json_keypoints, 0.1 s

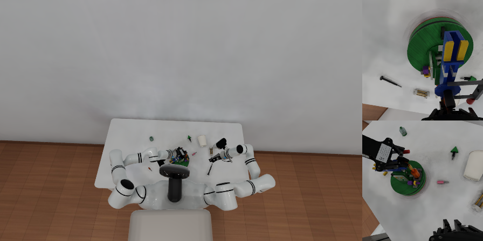R 302 -251 152, 10 45 -89, 68 -68 -26, 15. L 350 -63 149, 34 -61 -71, 88 48 1, 6. Camera -149 -22 1473, 50 0 -86, 1 -100 1
{"right": {"points": [289.5, -304.4, 258.3, 289.4, -238.7, 156.4, 313.7, -262.7, 147.0]}, "left": {"points": [309.0, 11.1, 234.7, 361.6, -56.4, 149.6, 339.0, -68.9, 149.4]}}

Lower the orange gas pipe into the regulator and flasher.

{"right": {"points": [289.8, -304.1, 258.4, 289.2, -238.3, 156.4, 314.1, -262.9, 146.9]}, "left": {"points": [308.4, 11.3, 234.0, 366.3, -53.2, 148.9, 332.7, -71.6, 148.6]}}
